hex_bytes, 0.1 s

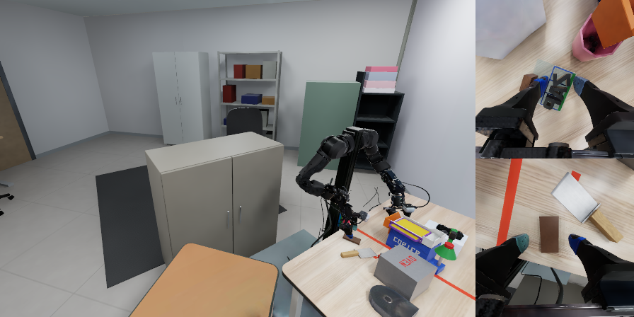R 593 800 916, 34 90 -27, -62 0 -78, 69. L 912 824 1021, 0 87 -50, -100 1 2, 45. Camera 843, 0 39 92, 100 0 0

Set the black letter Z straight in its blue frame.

8008008008008008004147FE8018068077F77FC941
